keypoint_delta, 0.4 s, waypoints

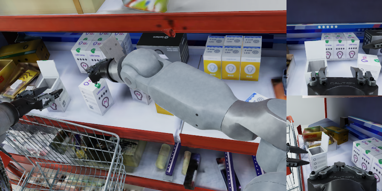R -293 545 716, -69 39 61, 66 0 75, 0. L -406 567 673, 34 38 86, 93 0 -37, 61. Camera 704, -14 69 71, 98 19 0

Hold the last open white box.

R491500504504497506505497505 L482508499511500495490500503
